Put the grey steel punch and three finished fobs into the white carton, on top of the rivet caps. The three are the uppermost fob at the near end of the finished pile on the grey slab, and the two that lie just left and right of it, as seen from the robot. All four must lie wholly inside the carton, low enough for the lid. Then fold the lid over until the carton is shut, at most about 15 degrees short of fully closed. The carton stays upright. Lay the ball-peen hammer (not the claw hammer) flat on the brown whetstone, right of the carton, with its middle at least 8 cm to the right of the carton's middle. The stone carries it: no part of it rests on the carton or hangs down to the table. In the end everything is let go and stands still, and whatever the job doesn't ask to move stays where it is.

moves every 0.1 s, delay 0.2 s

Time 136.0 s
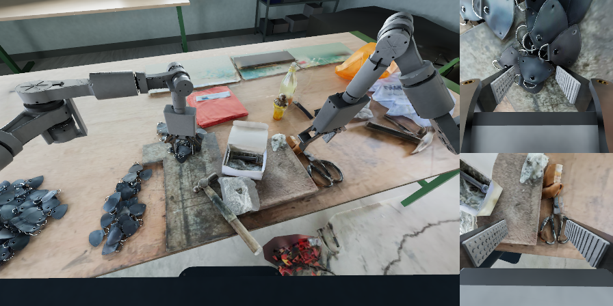C550 R566619352493598516592500538082e629579323 L456649372490599501599510496064e403561333 E500550

L500499500
L500499500500500500495
L500500500500500499495
L500500500500500500495
L500500500500500500493
L500500500500500499493
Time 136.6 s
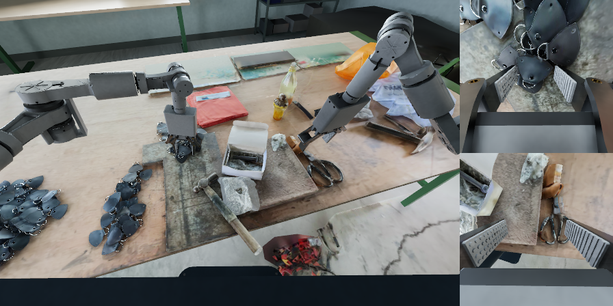C550 R566619352493598516592500538082e629579323 L456649371490599500599510496058e403561333 E500550

L499500500500500500493
L500500500500500500493
L501500500500500500495
L500500500500500500495
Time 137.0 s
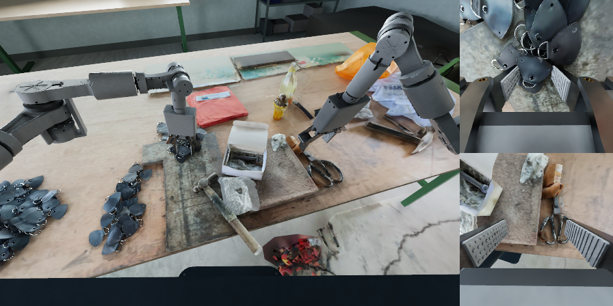C550 R566619352493598516592500538082e629579323 L456649371490600501599510495052e403560333 E500550

L501488499500500500507
L503474499
L519469496502502500500
L534469491502505499500
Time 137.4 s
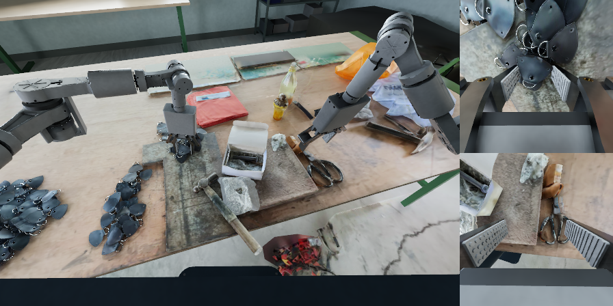C550 R566619352493598516592500538082e629579323 L457644371490599500599510495052e405558333 E500550

L542470487502507499500
L544470487503506499500
L545469486502506499500e534489497
L544470486502506499500e537489495
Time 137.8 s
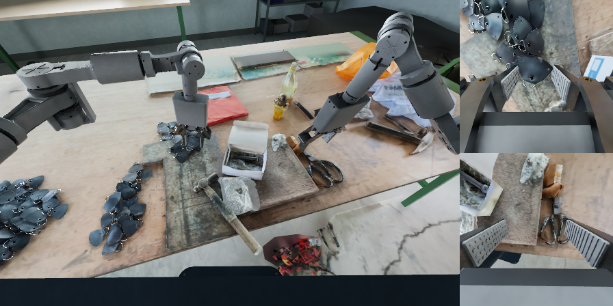C550 R566619352493598516592500538082e629579323 L475629366491599505599510487052e416550334 E500550

L539476487502505499500
L531479490502505500500
L522487494501504500500
L516494495
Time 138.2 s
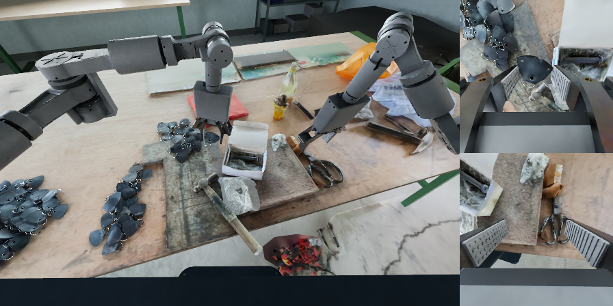C550 R566619352493598516592500538082e629579323 L489620361492599508598509481052e426546332 E500550

L513496495501501500500
L509497497
L509501497501503499500
L512503496502506499500
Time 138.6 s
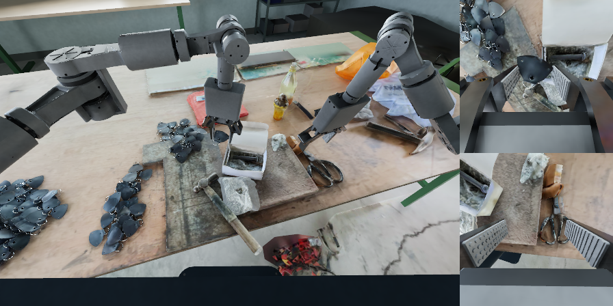C550 R566619352493598516592500538082e629579323 L495618359493599509597509478052e432544331 E500550

L513503496502506500500
L508502497501503500500
L507504497501503500500
L510507497502505500500
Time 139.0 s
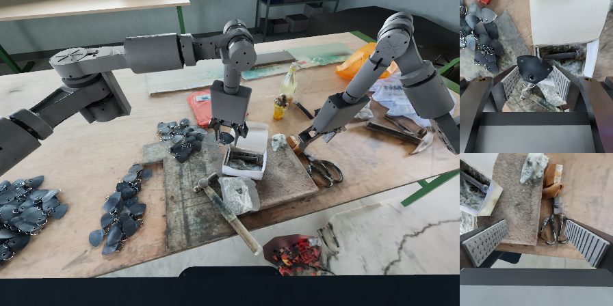C550 R566619352493598516592500538082e629579323 L499619358494599512596509472052e434545330 E500550

L511508496502506499500
L507505497501504499500e502497499
L507505497501503500500e504496499
L509507497502505500500
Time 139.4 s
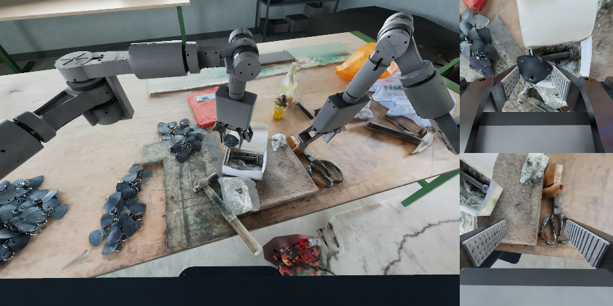C550 R566619352493598516592500538082e629579323 L503622356496599514593509466052e436545329 E500550

L510509497502505500500
L507507497501503500500
L507506497501504500500
L509507497501505500500
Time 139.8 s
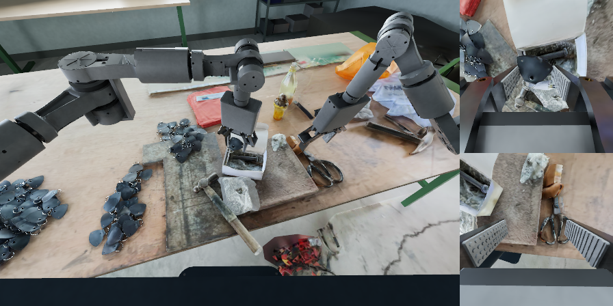C550 R566619352493598516592500538082e629579323 L507624356497598517591510460052e438546328 E500550

L509507497501504500500
L508506497502504499500e503496499
L504504498e501493500
L503503499501502501500
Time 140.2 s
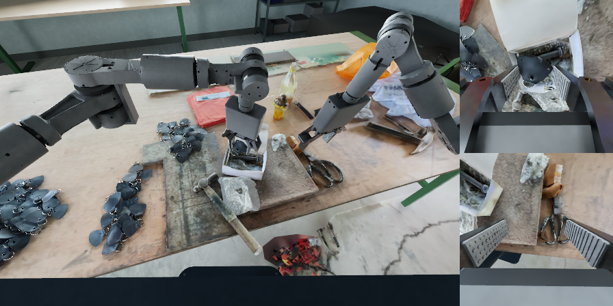C550 R566619352493598516592500538082e629579323 L511627354499598519588510454052e440546328 E500550

L505504499501502500500
L506505498501503500500
L505504498
L505504498501502500500
